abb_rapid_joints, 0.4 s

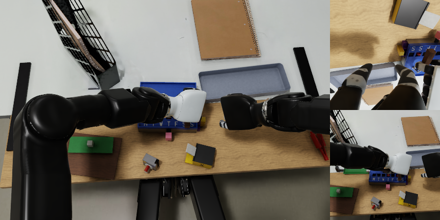R joints -103 -45 122 -10 -35 -4 2, 443 -124 124, 34 8 -94, 1 100 9, 38, tips 9 42 211, 14 94 203, -3 54 137, -25 64 135, -47 75 135. L joints -93 24 -113 16 50 -8 12, 492 -12 77, 22 -3 -97, -1 -100 3, 14, tips 9 59 193, 17 127 184, 25 88 133, 47 95 126, 69 106 120. Camera 119 51 891, 42 0 -91, -1 -100 0
T_ROB_R: MoveAbsJ [-102.6,-44.9,121.6,-9.5,-34.8,-3.9,2.1], vmax, fine, tool0;
T_ROB_R: g_MoveTo 38.3;
T_ROB_R: Set_thumb [8.8,41.7,210.6];
T_ROB_R: Set_index [14.2,94.0,203.2];
T_ROB_R: Set_middle [-2.6,54.5,137.4];
T_ROB_R: Set_ring [-25.4,63.6,135.4];
T_ROB_R: Set_little [-47.4,74.8,135.2];
T_ROB_L: MoveAbsJ [-92.8,23.6,-113.1,16.0,50.0,-8.5,12.3], vmax, fine, tool0;
T_ROB_L: g_MoveTo 14.2;
T_ROB_L: Set_thumb [8.7,59.0,193.1];
T_ROB_L: Set_index [16.7,126.8,183.7];
T_ROB_L: Set_middle [25.2,88.3,133.3];
T_ROB_L: Set_ring [47.0,95.1,125.8];
T_ROB_L: Set_little [68.8,106.4,120.1];

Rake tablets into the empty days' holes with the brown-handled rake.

T_ROB_R: g_MoveTo 36.6;
T_ROB_R: Set_thumb [8.9,41.3,210.6];
T_ROB_R: Set_index [14.1,93.5,203.2];
T_ROB_L: MoveAbsJ [-92.8,20.8,-116.6,27.7,52.5,-13.1,24.4], vmax, fine, tool0;
T_ROB_L: g_MoveTo 0.0;
T_ROB_L: Set_thumb [8.6,58.7,193.0];
